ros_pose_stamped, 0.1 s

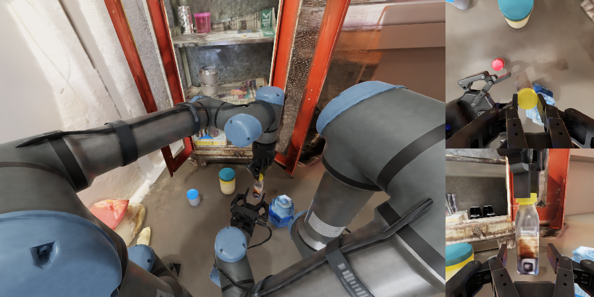R 294 -67 168, 94 -33 -4, -33 -94 -1, 59. L 317 -76 252, -3 1 -100, 70 -72 -3, 29. Camera -112 -9 744, 75 12 -65, 11 -99 -6
right_pose: {position: {x: 0.2936, y: -0.0668, z: 0.1680}, orientation: {x: 0.711, y: -0.123, z: 0.683, w: 0.114}}
right_gripper: {position: 0.0594}
left_pose: {position: {x: 0.3169, y: -0.0764, z: 0.2517}, orientation: {x: -0.927, y: -0.375, z: 0.013, w: 0.009}}
left_gripper: {position: 0.0294}

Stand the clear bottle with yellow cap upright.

right_pose: {position: {x: 0.2905, y: -0.0650, z: 0.1669}, orientation: {x: 0.708, y: -0.120, z: 0.686, w: 0.116}}
right_gripper: {position: 0.0597}
left_pose: {position: {x: 0.3460, y: -0.0878, z: 0.2430}, orientation: {x: -0.929, y: -0.370, z: 0.013, w: 0.007}}
left_gripper: {position: 0.0000}
